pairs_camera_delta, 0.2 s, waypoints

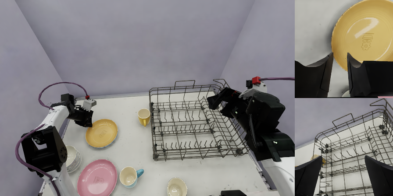R 302 14 583, -2 -55 83, 93 29 21, 88. L -360 161 866, 30 29 91, 88 27 -38, 27. Camera 812, -3 -69 -73

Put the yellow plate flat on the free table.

R: position x=+0 y=+0 z=+0 | L: position x=-10 y=-10 z=+8 rotation rx=+2.0 ry=-2.1 rz=-0.2 grip=+1
